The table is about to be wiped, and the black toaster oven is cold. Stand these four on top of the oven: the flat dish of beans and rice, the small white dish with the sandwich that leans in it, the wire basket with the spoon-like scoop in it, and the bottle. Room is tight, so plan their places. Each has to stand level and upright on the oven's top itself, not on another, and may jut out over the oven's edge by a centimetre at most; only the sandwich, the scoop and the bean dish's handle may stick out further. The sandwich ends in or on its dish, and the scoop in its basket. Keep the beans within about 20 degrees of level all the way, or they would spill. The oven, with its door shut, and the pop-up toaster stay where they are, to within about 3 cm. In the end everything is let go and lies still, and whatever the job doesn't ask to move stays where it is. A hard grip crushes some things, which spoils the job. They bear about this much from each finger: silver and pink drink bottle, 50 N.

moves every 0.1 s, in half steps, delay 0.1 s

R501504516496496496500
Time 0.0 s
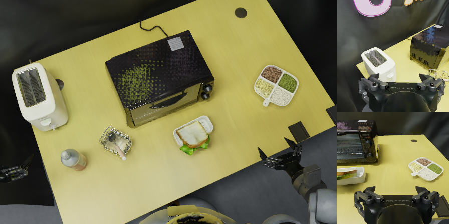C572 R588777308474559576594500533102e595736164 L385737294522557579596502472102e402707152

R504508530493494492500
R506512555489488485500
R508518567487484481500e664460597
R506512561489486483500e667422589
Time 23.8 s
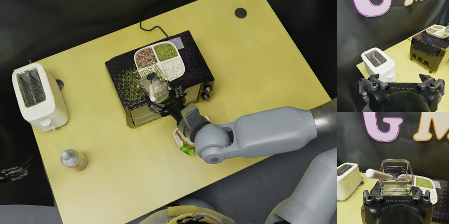C572 R488736346449543575582500557077e613672298 L385737294522557579596502472102e402707152

R561496548500512500490
R563498550500510498490
R561496548500510498490
R565498550500510500490
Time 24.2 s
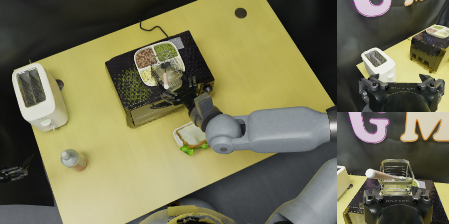C572 R500734356454543578586499551077e621672292 L385737294522557579596502472102e402707152

R563502548500510500490
R565502550500510498490
R561508550500510498490
R563514550500510500490
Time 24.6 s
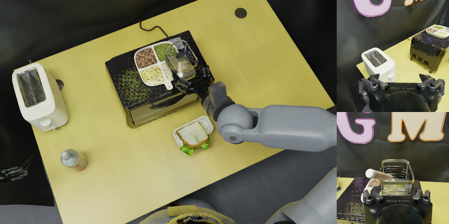C572 R511734365459542581589500545077e627673286 L385737294522557579596502472102e402707152

R555518544498508500490
R554532540498508498490
R546542535500508498490
R533538522
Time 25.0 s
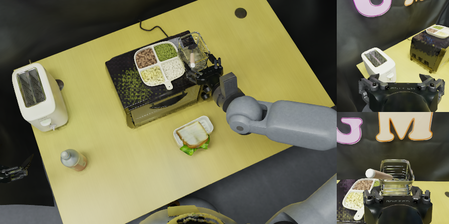C572 R521739373463542583591499541077e630674283 L385737294522557579596502472102e402707152

R519538511
R511538509
R514544507
R510536505
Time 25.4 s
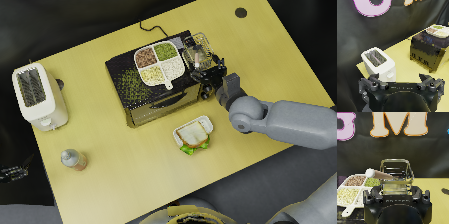C572 R524744375464542583592499540077e630676283 L385737294522557579596502472102e402707152

R504524502
R502522500
R500520500
R500522500
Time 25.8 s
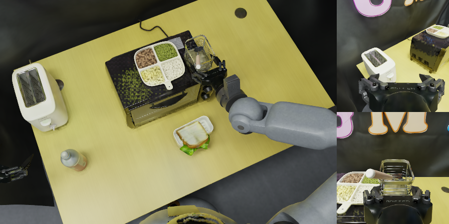C572 R525748375464543583592500539077e630678283 L385737294522557579596502472102e402707152

R498520500
R498514498
R500514498
R500516498
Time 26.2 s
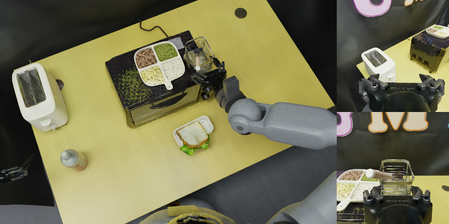C572 R525750375464543583592500540077e629679284 L385737294522557579596502472102e402707152

R500514500
R498510500
R498506500
R498504498
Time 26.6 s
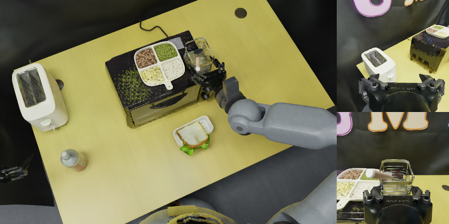C572 R525752375464543583592499540077e629679284 L385737294522557579596502472102e402707152

R500504498
R500504498
R500504498
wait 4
R500500500500502500516
R500500500500502500516
R498502500500500500514
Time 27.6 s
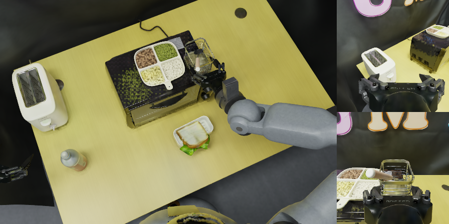C572 R525752375465543583592499539082e629679285 L385737294522557579596502472102e402707152

R500502500500500500505
hold
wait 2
R507492484
R514486471
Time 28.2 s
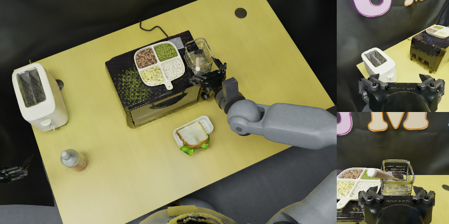C572 R525752375465543583592499539091e629679284 L385737294522557579596502472102e402707152

R521476451498500500506
R526472440498500500506
R524470443500500502505
R533470450500494500506
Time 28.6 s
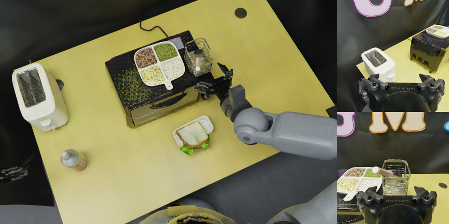C572 R529747365465543583592500539097e636678273 L385737294522557579596502472102e402707152

R545466455498490498505
R551464461498492500500
R555466486498486500500
R564470506496478498500
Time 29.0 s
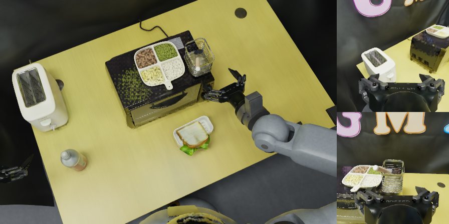C572 R536741356456545578587500549101e645680256 L385737294522557579596502472102e402707152

R579470525498480498500
R580470529498482498500
R572472527498482498500
R564472528500484498500
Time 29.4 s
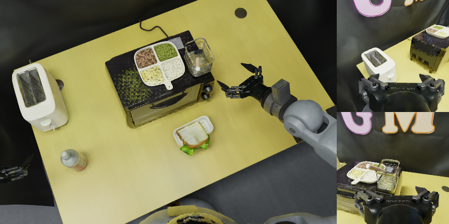C572 R549736359445548568577500563101e649683241 L385737294522557579596502472102e402707152

R553480521498488498500
R543484519498492498500
R533486514500492498500
R527490512500494498500
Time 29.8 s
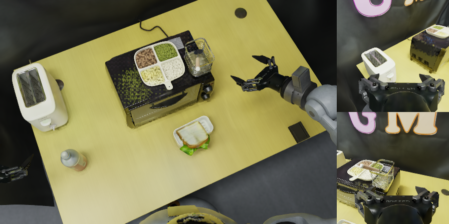C572 R557733362439550562571499570101e649684239 L385737294522557579596502472102e402707152

R523492510500496500500
R520492507500496500500
R514492505
R512492507500498500500
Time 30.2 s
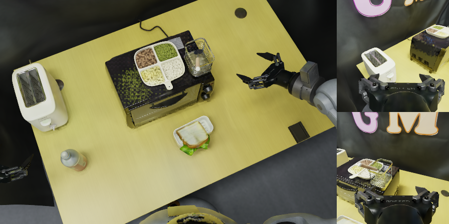C572 R560732363438550560569499572101e649684239 L385737294522557579596502472102e402707152

R512494505498496500500
R516494507500496498500
R512492505
R506494502
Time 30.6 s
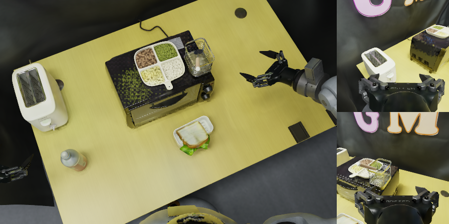C572 R562732364437551558568499574101e649683239 L385737294522557579596502472102e402707152

R502496502
hold
hold
hold
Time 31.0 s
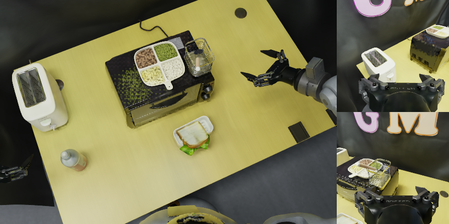C572 R562731364437550559568499574101e649683239 L385737294522557579596502472102e403708152

hold
L498508498e504502498
L497530488504502498500e517510491
L498562474508504495500e535522482
L505592460510506493500e550530475
L521612453511508491500e558534476
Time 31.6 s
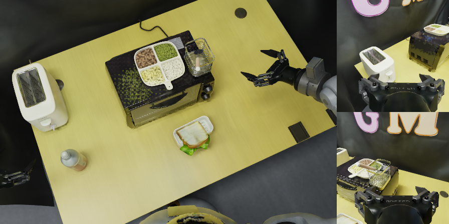C572 R562731364437550559568499574101e649683239 L385745291525553581595503469102e407710150

L542622447511510489500e564538478
L560620444511512489500e565538480
L571608449511512491500e561532484
L569584460508510493500e549526489
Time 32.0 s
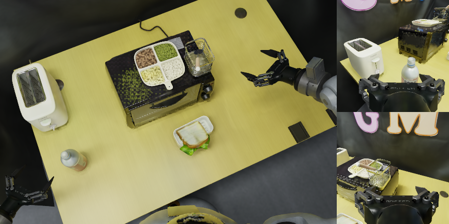C572 R562731364437550559568499574101e649683239 L395768281535545582592500461102e418717146

L548550475506506494500e530516494
L519520491e512506499
L502506498
hold
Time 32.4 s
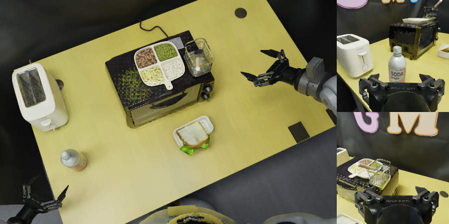C572 R562731364437550559568499574101e649683239 L402777276539541583591499458102e424720145

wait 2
L507508514
L514516531
L525522550
L528524558
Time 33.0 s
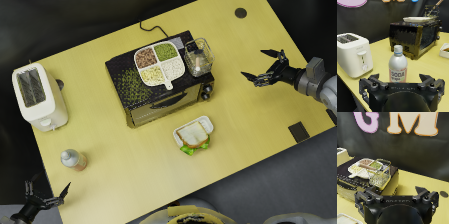C572 R562731364437550559568499574101e649683239 L404780282538541583591499458102e422723147

L527520550
L523520546
L523522548
L521518541
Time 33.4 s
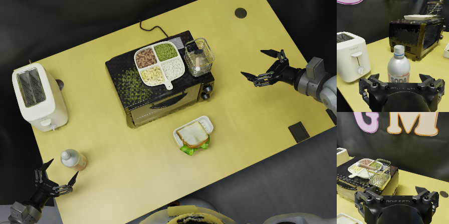C572 R562731364437550559568499574101e649683239 L409785292539541583591499458102e419728151

L516514531
L511512521
L509510519
L503506510498500500460
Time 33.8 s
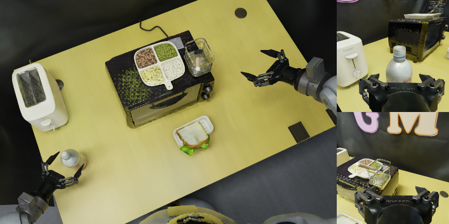C572 R562731364437550559568499574101e649683239 L412787297539540583591499458102e418732154

L502502504498500500460
L500500500500500500460
L500498500500500500479
L500498500500500500488
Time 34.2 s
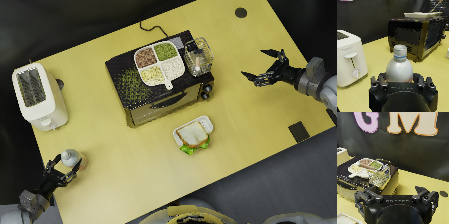C572 R562731364437550559568499574101e649683239 L412787297539541583591499458066e417732155

L500500500500500500488
L500500500500500500489
L500482500
L500464500
L500452502
L502454500
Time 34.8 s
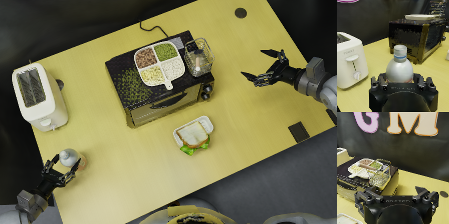C572 R562731364437550559568499574101e649683239 L412783297539541583591498458066e417731154

L502464500
L502476500
L502488502
L500494500
